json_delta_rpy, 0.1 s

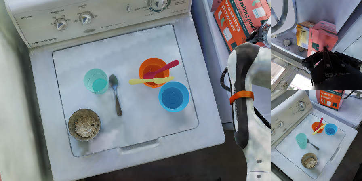R 722 -306 236, 37 -18 -91, -30 90 -30, 0. Camera 485 161 1155, 14 -3 -99, -22 -98 0

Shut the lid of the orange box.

{}
